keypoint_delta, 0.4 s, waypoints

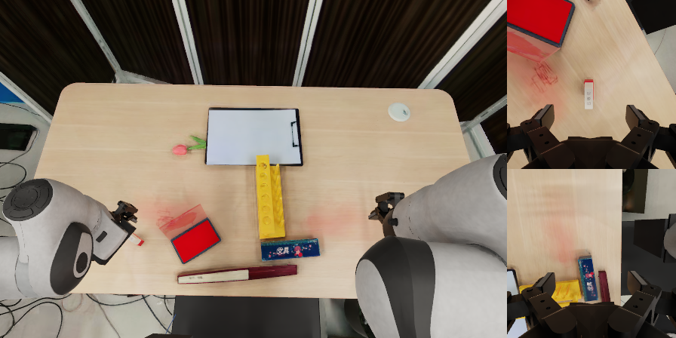R 235 563 76, -2 100 -1, -5 -1 -100, 85. L -331 747 117, 0 100 0, -58 0 -82, 85. Camera 867, 0 93 37, 100 0 0

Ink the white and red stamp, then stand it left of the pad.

L500499503498501498503500506
